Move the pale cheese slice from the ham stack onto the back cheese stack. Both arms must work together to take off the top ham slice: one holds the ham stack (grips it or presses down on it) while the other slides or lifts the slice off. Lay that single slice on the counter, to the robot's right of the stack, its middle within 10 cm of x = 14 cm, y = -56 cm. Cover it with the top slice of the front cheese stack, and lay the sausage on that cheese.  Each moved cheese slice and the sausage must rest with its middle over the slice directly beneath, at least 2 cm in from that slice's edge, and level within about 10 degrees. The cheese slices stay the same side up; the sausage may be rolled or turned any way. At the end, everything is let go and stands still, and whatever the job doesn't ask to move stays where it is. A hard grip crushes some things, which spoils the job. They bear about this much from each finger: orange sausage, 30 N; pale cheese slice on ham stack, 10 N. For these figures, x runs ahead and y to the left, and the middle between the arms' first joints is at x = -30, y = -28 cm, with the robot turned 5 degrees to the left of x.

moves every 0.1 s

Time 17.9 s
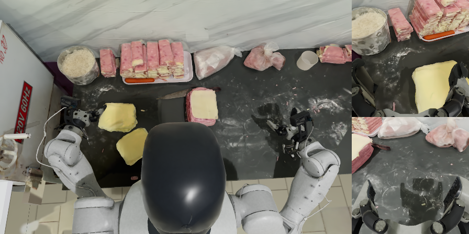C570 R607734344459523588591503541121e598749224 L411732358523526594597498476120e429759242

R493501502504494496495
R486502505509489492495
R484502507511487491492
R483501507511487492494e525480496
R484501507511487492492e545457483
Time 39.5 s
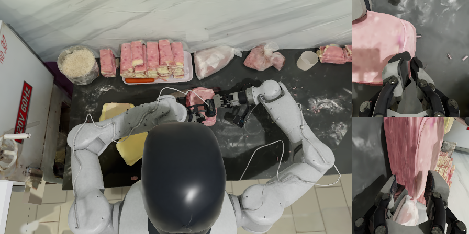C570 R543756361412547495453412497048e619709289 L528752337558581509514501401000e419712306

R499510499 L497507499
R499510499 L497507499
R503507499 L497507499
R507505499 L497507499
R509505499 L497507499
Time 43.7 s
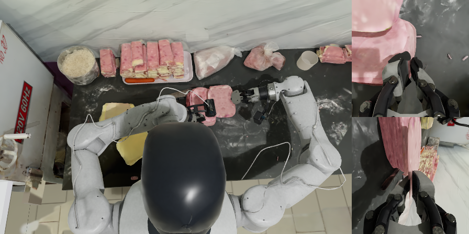C570 R560742361406534495466406499003e621704286 L528752337558581509514501401000e419712306

L497507499
L497507499
L497507499
L497507499
L497507499
L497507499
R514503495500502499499 L497507499
R527506490500503497499 L497507499
R535509488500504495499 L497507499
R523507491500502497499 L497507499
R524507490500502497499 L496500499
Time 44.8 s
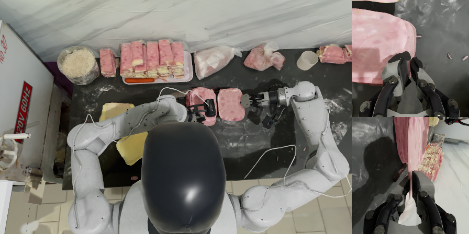C570 R571744357408539499461408499003e625703280 L528752337558581509514501401000e419712306

R529508488499503496499 L496492499
R536509486499504495499 L496486500
R523507490499502497499 L499486502
R522510491499502496499 L494487504499497498500
R528514489500502495499 L488486505497494497500
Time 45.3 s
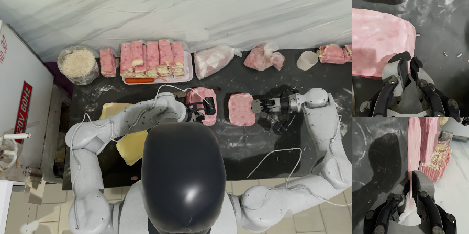C570 R585748352411545503455411502003e628701274 L526747337558581509517499401000e417710306

R528513489500503495499 L487487506498494498500
R515519494499502494499 L480490508496490497500e481495493
R505526498499500492499 L472491511494485495500e473498488
R501527498499499494499 L465490516495483494500
R499522498 L467490513494483494500
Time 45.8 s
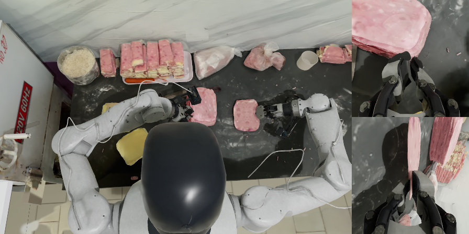C570 R591758350416554505446416503003e629701272 L514742343561578515538488408000e406709302

R501518499499500499514 L467491513493483494500
R503515499499500499506 L467491513494483493500
R503512499500501500506 L466491514494483493500
R503511499 L466491513494483494500
R504511498499500500508 L466490513494483494500
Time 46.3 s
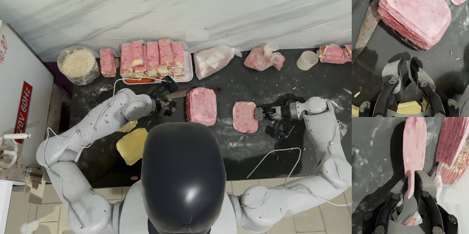C570 R592764350416554506446416503011e628702273 L498737350563573526562473426000e395710293

R504510499499500500507 L466491513494483494500
R502507499 L469492513494484494500
R500504499 L474493510495487495500
R500502499 L479494508496490496500e493506489
L487496505498494498500e497506494
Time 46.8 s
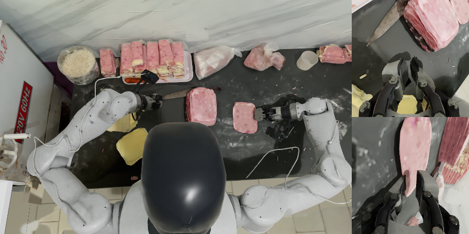C570 R593766350416554505446416503016e628703274 L486734355562571534574462444000e388711287

L489498503498495498500
R500501499 L489498503498495498500
L489497504498495498500
L491497504498495499500
L491498504498496499500
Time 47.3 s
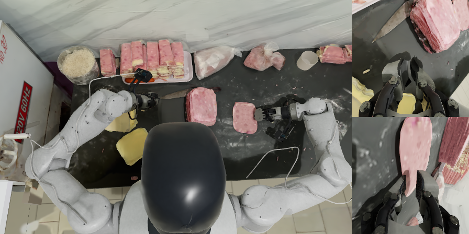C570 R593766349416554505446416504016e628703274 L482733357561571536577458452000e387711285

Re500494502 L492498503499496498500
Re500494503 L492498503499496498500
L492498502498497499500
L494498502
L496499502
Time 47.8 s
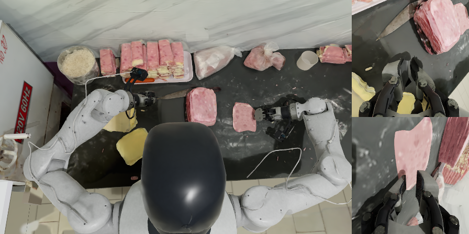C570 R593766349416554505446416504016e628702275 L479732358560570538578456456000e386711284

L498499500
hold
hold
hold
hold
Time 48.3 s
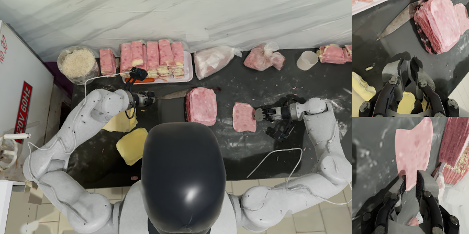C570 R593766349416554505446416504016e628702275 L479732358560570538579456456000e386711283

hold
hold
R509500499 L496503505497492497500
R518499499 L491506510495485495500
R522495499499500499500 L489509511494483494500
R520490498499500498500 L490509510493483494500
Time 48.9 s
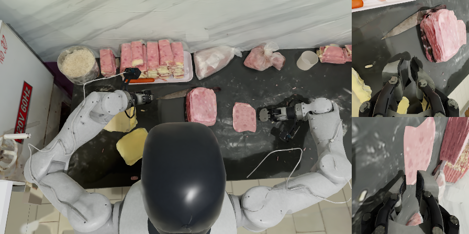C570 R599765349416554505446416504016e627701275 L475734362557570544582448477000e386714282

R512477497500500497500 L491508510494484494500
R507466496500500495500 L492506509495486494500
R502470497501499497500 L494505506496490496500
R490474495501499498505 L495505506496491496500
R479476492500499496505 L494505508496489496500
